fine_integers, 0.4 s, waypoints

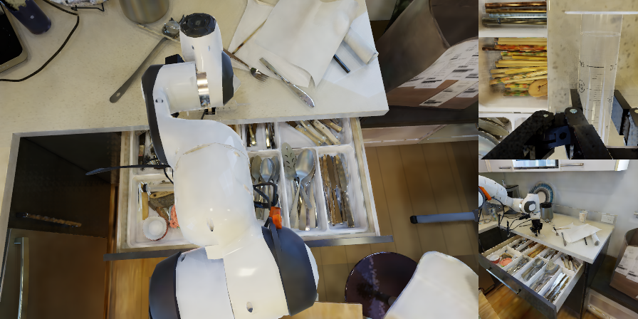R 683 192 18, 0 1 -100, 99 12 0, 31. Camera 275 83 858, 28 2 -96, 7 -100 0
68278,19201,1850,-20825,-23450,-63,3060

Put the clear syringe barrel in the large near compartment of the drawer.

66373,19980,7058,-20818,-23448,-17,0
